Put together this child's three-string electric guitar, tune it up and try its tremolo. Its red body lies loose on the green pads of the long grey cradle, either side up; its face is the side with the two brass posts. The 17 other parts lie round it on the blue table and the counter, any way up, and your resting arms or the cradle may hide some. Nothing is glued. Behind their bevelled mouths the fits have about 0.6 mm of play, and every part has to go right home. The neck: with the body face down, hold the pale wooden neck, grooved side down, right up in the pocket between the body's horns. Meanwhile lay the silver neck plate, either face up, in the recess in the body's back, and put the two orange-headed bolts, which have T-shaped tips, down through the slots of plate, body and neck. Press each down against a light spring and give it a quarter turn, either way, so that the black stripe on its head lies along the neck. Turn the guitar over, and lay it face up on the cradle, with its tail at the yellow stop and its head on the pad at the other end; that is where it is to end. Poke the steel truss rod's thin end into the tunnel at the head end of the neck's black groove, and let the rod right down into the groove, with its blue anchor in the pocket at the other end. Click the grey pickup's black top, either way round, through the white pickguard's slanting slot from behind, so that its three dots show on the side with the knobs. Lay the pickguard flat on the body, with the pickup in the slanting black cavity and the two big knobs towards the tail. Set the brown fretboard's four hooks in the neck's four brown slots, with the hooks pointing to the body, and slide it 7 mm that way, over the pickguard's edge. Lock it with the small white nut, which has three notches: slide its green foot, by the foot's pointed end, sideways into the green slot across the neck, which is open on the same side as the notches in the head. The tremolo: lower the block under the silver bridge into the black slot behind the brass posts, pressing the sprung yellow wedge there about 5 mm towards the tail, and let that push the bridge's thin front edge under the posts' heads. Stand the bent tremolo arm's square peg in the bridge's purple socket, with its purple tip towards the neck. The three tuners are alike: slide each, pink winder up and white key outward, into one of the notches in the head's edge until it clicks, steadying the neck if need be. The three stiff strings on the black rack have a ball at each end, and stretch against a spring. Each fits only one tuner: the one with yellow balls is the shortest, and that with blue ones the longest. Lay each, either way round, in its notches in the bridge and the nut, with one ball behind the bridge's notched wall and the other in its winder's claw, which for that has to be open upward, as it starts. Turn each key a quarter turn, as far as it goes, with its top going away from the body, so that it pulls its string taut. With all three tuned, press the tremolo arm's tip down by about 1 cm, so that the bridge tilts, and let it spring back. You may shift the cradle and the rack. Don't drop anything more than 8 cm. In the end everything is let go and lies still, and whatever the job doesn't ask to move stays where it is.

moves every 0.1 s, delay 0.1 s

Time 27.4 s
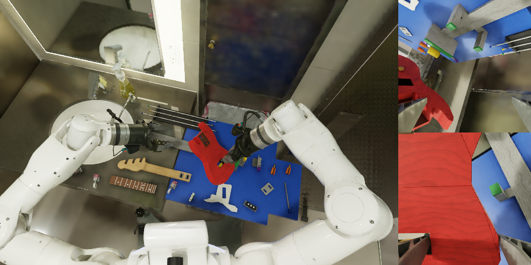C563 R529725337443582490551544574055e586637273 L477713355579556525453530583084e376674268

R509512516505494488490 L492502499492493507500
R509513517505494489490 L493502499493493507500
R509513518505493489490 L492502499493493507500
R509513519504493488490 L493502497493493507500
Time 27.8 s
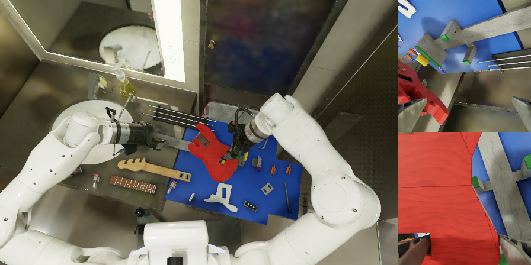C563 R532729343457590491549531581055e579635278 L473715355570566526441534573084e377671269

R509513520504494488490 L492502498493492507500
R509514519504493488490 L492503497493492507500e507475500
R509514520504493488490 L492504496493492508500e510466498
R508514520503493488490 L489505497493491508500
